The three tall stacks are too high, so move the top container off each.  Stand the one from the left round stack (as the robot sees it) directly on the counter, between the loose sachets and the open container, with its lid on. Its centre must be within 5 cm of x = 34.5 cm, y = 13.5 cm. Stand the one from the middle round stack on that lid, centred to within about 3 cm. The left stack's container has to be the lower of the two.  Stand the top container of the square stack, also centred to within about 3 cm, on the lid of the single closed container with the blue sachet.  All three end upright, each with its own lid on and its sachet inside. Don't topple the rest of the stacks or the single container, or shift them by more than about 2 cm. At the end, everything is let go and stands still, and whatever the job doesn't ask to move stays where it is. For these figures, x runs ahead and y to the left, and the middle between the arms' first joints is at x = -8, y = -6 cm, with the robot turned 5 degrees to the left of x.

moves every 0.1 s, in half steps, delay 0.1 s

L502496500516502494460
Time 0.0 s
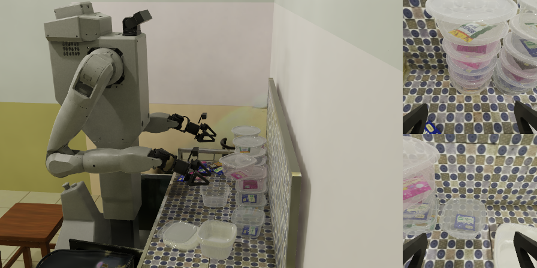C520 R508690626592537490490498401089e352680650 L519690747592536487487497401089e360679761

R500496498 L505490493529508491460
R500496498 L510484495552512483460
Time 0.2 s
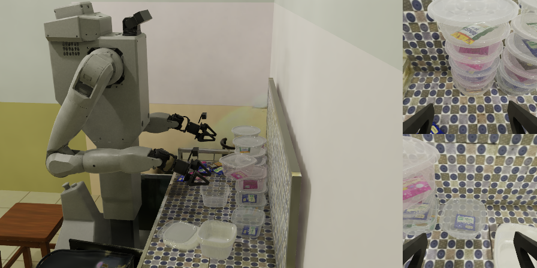C520 R508690626592537490490498401089e352680650 L519689748593534489486507401055e360678765

L512480497568514477479
L512480495574518476500
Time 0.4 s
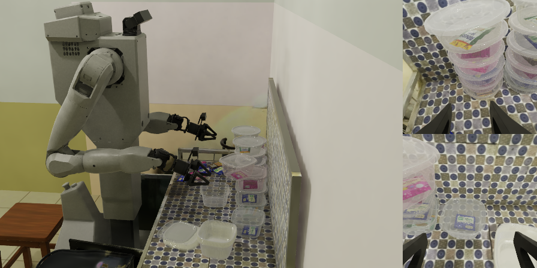C520 R508690626592537490490498401089e352680650 L520688748595531492484525404036e361678770

L514480497574518476500
L516476498576516474500
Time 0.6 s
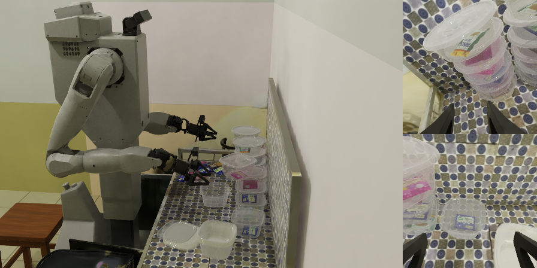C520 R508690626592537490490498401089e352680650 L521686747597523494482556419034e364677783

L516478496576516474500
L514478497576516476500
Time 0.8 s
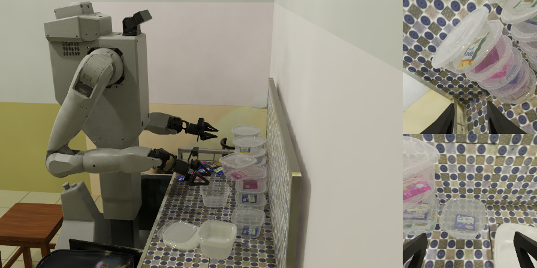C520 R508690626592537490490498401089e352680650 L522683746599515494485577438034e368675793

L516480498576516476500
L518478498576516474500
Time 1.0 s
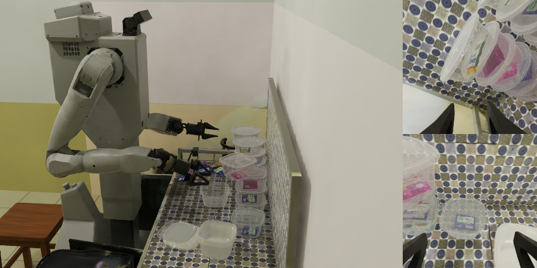C520 R508690626592537490490498401089e352680650 L523682746599510493487588454034e372673800

L520480498572514476500
L514486501547510485500
